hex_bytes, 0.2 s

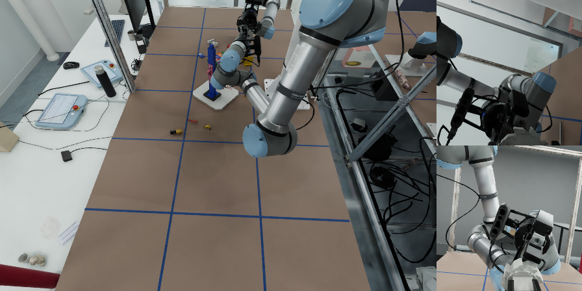R 154 605 1115, -14 3 -99, -98 -12 13, 22. L 149 601 1080, 33 17 93, 22 94 -25, 60. Camera 1006, 0 82 57, 100 0 0

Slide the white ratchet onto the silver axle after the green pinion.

800800800800800800FEE8018007128008008004FD
